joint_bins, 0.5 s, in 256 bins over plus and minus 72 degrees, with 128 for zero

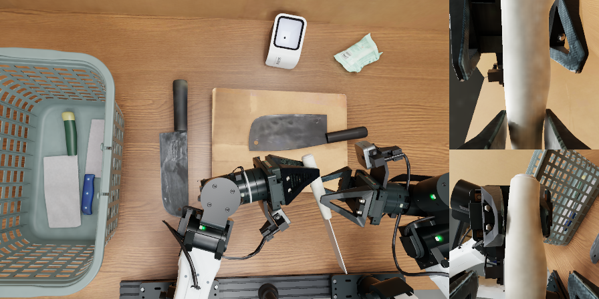R joints 15 72 46 14 -69 55, 270 -20 314, 11 99 -8, 38 -11 -92, 65. L joints -16 78 45 34 61 111, 307 7 326, 22 -98 1, 33 6 -94, 25. Camera 296 205 851, 9 -9 -99, -1 -100 9

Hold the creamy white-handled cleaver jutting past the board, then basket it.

118 125 129 116 118 120 183 128 128 128 128 128 128 0
